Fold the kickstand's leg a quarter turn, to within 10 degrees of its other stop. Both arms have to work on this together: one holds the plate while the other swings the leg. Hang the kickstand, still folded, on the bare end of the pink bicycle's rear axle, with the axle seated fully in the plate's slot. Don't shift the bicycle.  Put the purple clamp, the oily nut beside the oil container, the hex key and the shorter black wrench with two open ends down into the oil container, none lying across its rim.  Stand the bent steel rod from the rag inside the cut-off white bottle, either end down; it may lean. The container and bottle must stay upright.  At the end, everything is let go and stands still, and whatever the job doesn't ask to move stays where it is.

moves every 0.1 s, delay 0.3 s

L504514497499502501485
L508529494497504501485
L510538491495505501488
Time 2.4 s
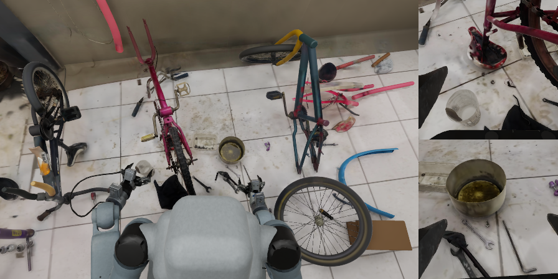C570 R555808307494559581600498508102e582732167 L418768311523557579596501472102e421725164

L506527494497503501500e487492501
L507527494497503501484e486492501
L509533492496505501484
L510538490496505501489
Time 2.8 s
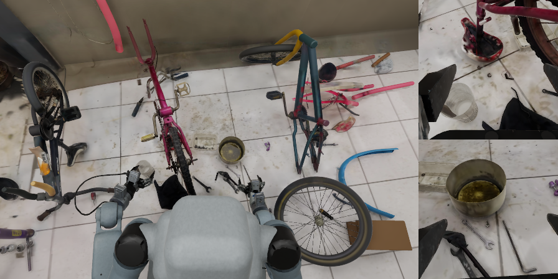C570 R555808307494559581600498508102e582732167 L420778309525560576594502467086e418724164

L507527493497503501500
L508527494497504501484
L509531494497505501484
L510537492496505501489
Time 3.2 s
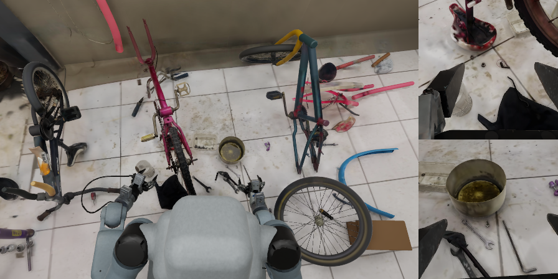C570 R555808307494559581600498508102e582732167 L424790306529564572592502461071e414723166

L507526494497504501500
L507526494497504501484
L509531494496505502484
L511537492495505502488
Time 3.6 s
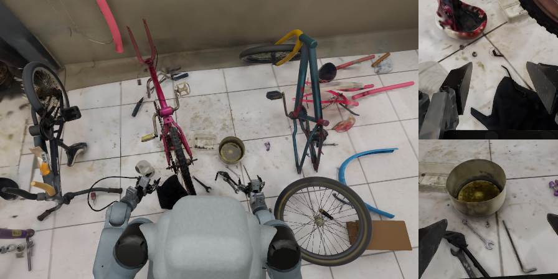C570 R555808307494559581600498508102e582732167 L427801304532567567589503455056e411724169

L507525495497504501500
L507526494497504501484
L509531493497505502484
L512537491496506502489
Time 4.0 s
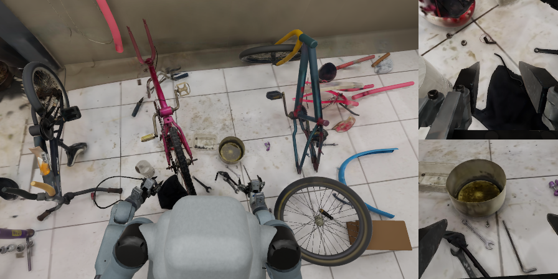C570 R555808307494559581600498508102e582732167 L430813302534571562586503449040e408727172

L508526494497504501500
L507525495497504501500
L509531493496506502500
L511535491495506502500
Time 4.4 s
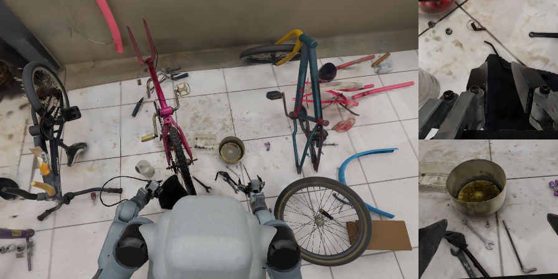C570 R555808307494559581600498508102e582732167 L434824300536574556582503443025e406730177

L508525494497504501500
L507521495498503501500
L506520495498503501500
L506519496498503501500
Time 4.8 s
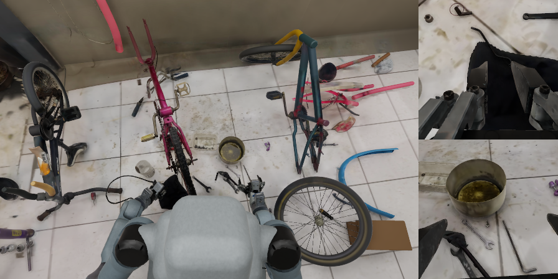C570 R555808307494559581600498508102e582732167 L438835298538578550578502438025e405734181

L505515497498502501500
L504512497
L503510497499501500500
L502509497
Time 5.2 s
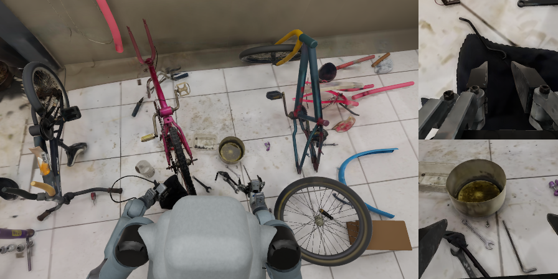C570 R555808307494559581600498508102e582732167 L440842297539579547576502435025e405736184

L502507498499502500500
L503507498
L502507499
L502507498499501501500
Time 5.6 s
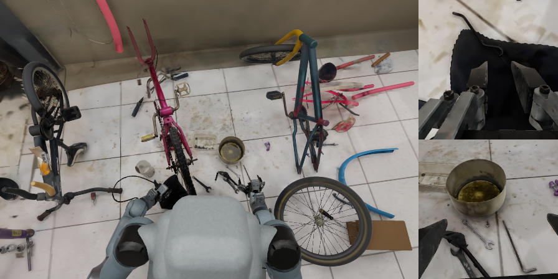C570 R555808307494559581600498508102e582732167 L441845296539580545575501434025e405738185

L501504499
hold
hold
hold
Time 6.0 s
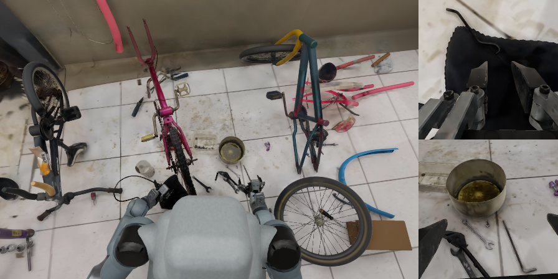C570 R555808307494559581600498508102e582732167 L442847296540580544574501432025e405739186

L501503501
L502505502
L503506502
L503506502
L503506503
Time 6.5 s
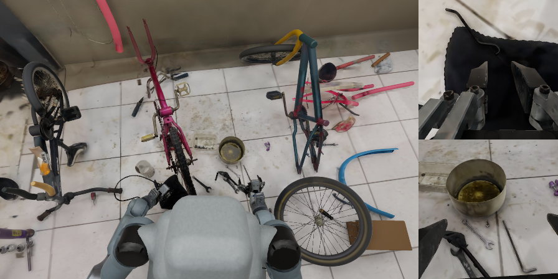C570 R555808307494559581600498508102e582732167 L442848296539581544574501432025e406739187

L503506503500499500500
L503506503
L504506502
L503506503
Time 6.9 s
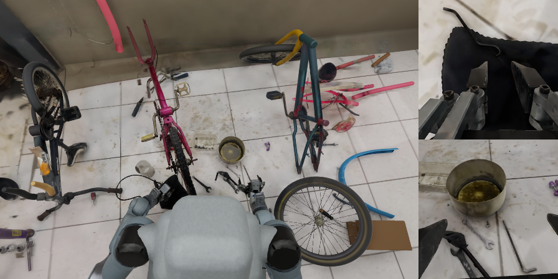C570 R555808307494559581600498508102e582732167 L443850297539581544574501433025e407741188

L503505503
L503505503
L503506503
L503506502500499500500
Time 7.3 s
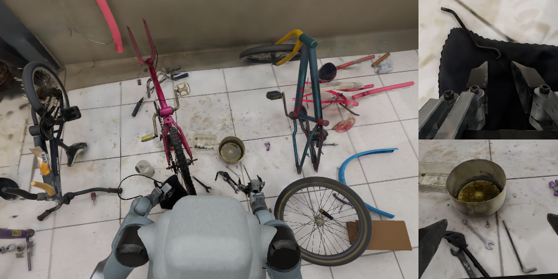C570 R555808307494559581600498508102e582732167 L444852298539581544574501433025e408743189

L503506503
L504505502
L503505503
L503506503
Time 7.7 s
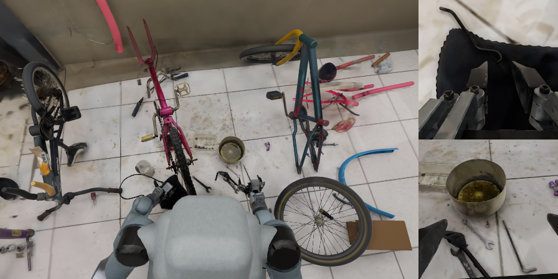C570 R555808307494559581600498508102e582732167 L445854299539581545575501434025e409745191

L503506503
L503506503
L503506503
L503506503
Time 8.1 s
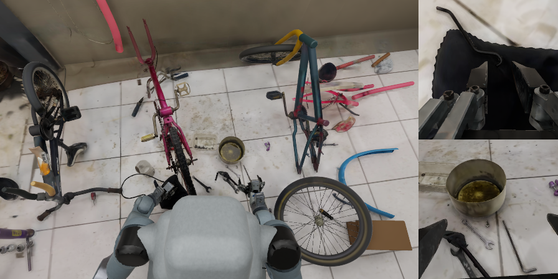C570 R555808307494559581600498508102e582732167 L446856300538581545575501434025e410746192

L502504502
L502504502
L502504502
L503504502
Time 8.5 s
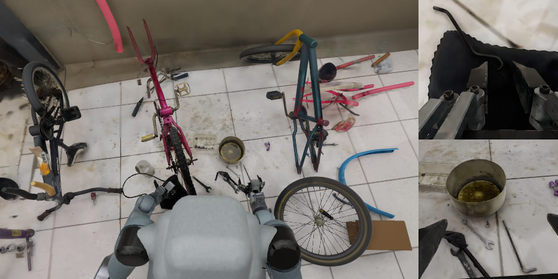C570 R555808307494559581600498508102e582732167 L447858301538581545575501434025e411748193

L502503502
L502503501
L501503501
L501503500500500500475
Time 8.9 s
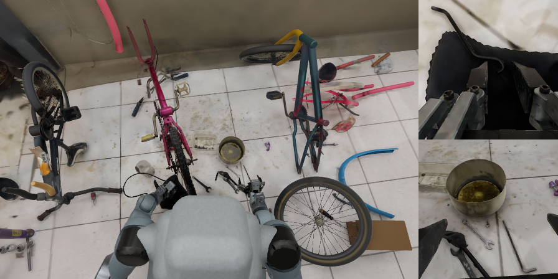C570 R555808307494559581600498508102e582732167 L448859302538581545575501434025e412749194

L500502499500500500475
L500502498500500500485
L500502498500500500493
L500501499500500500493
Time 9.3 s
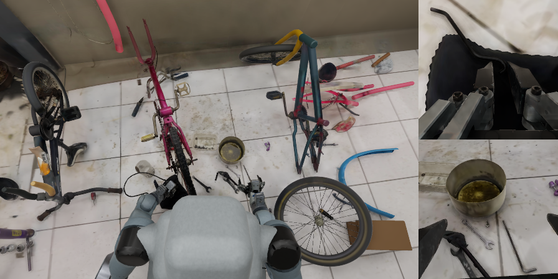C570 R555808307494559581600498508102e582732167 L448860303539581545575501434009e412749195

L500501499499500500493
hold
hold
hold
hold
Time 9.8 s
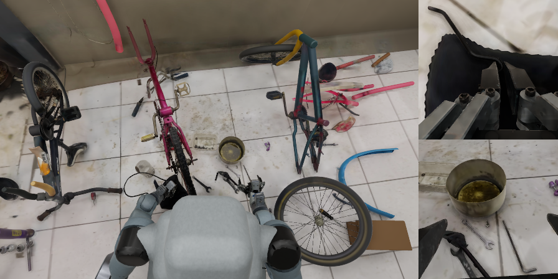C570 R555808307494559581600498508102e582732167 L448860303539581545575501434009e412749195

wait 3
L499494498
L498487498
L488472497
L479460497
L475449497500493497493
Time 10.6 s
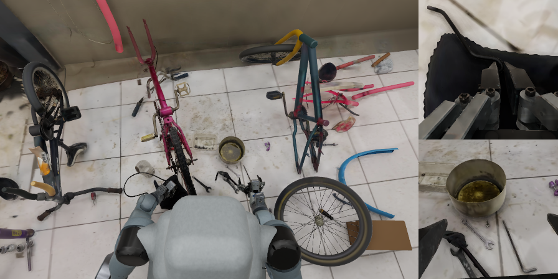C570 R555808307494559581600498508102e582732167 L448858302539581544575500434009e411747193

L479444496498487493493
L480443496497485492493
L479444499497484492493
L481447501498483492493
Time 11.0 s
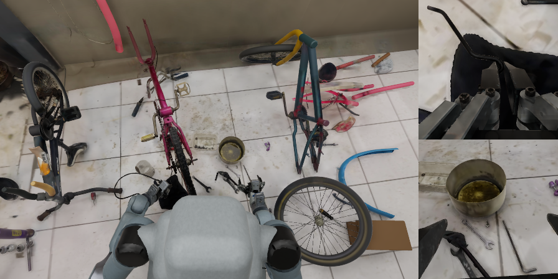C570 R555808307494559581600498508102e582732167 L440841299539580545581494441009e408740186

L481450502498483492493
L483455503497483492493
L482457505497484492493e510492488
L484461506497484492493e486480492
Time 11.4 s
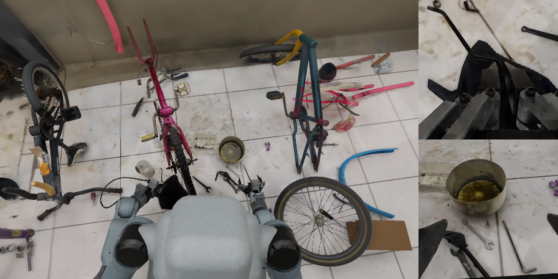C570 R555808307494559581600498508102e582732167 L433822296538579549591480463009e410733176

L483466506496484493493
L487471504496485493493
L488474504496485493493
L489477506496484492493e478475501
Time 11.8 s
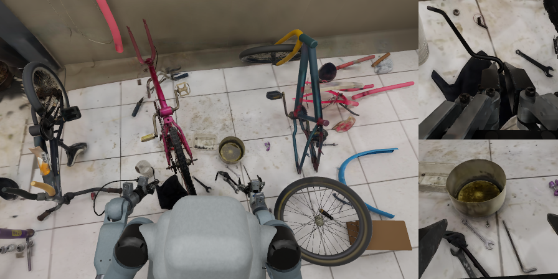C570 R555808307494559581600498508102e582732167 L427807298536577553593465488009e409727172

L489478508496484493493e482481502
L490481509496484493493
L491482511496484492493
L491484514497484492493e496502504
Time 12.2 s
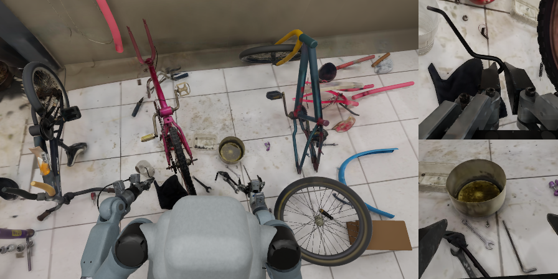C570 R555808307494559581600498508102e582732167 L423798299532577556588454513009e400718172

L490486514497484492493e492499506
L491489513496484492493
L491490514496484492493
L492490516497484492493e486497511
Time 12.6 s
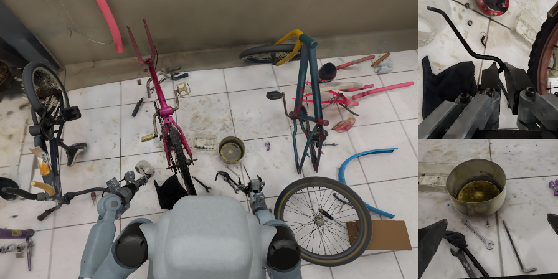C570 R555808307494559581600498508102e582732167 L422793301529577557575445536009e399718173

L492493516497483492493e480491512
L493498512495484493493
L494499512495484492493
L494497515497484491493
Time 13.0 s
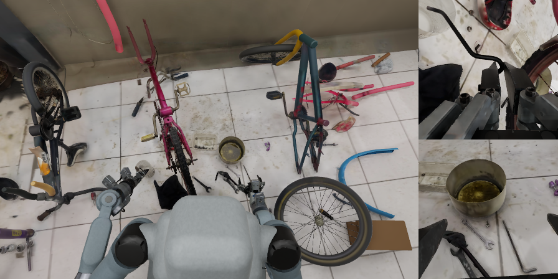C570 R555808307494559581600498508102e582732167 L420790306524577559556439556009e396720177

L493499515497484491493
L492501513496483491493e500515512
L491501514496483491493
L491503513496483492493
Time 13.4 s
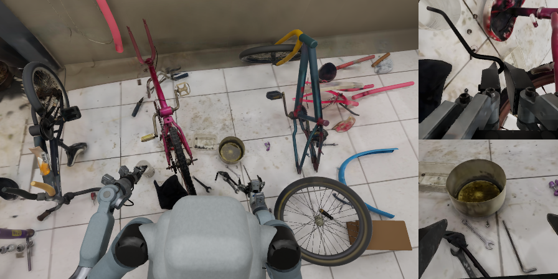C570 R555808307494559581600498508102e582732167 L419790310521579558534438571009e395724182

L491503514496483492493
L492503512496484490493
L491503512496485491493
L492502508497490495493
